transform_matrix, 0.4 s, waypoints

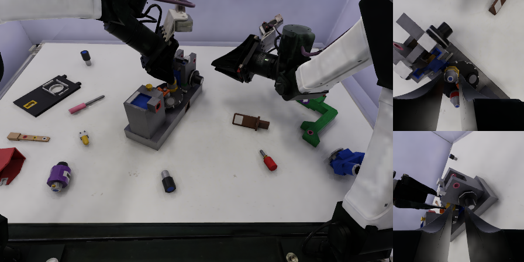R 453 -114 129, 63 77 -11, 35 -41 -84, 21. L 424 18 112, 16 -71 -69, -97 -25 4, 24. Camera -85 -25 483, 64 -4 -76, -3 -100 3
right matrix: 0.691 0.348 0.634 0.453 -0.496 -0.409 0.766 -0.114 0.526 -0.843 -0.110 0.129; gripper: 0.021
left matrix: 0.205 -0.966 0.156 0.424 -0.661 -0.254 -0.706 0.018 0.722 0.042 -0.691 0.112; gripper: 0.024

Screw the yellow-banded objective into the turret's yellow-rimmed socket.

right matrix: 0.697 0.346 0.628 0.453 -0.492 -0.406 0.770 -0.113 0.521 -0.846 -0.113 0.128; gripper: 0.020
left matrix: 0.098 -0.994 0.038 0.425 -0.691 -0.096 -0.717 0.018 0.717 0.043 -0.696 0.112; gripper: 0.000
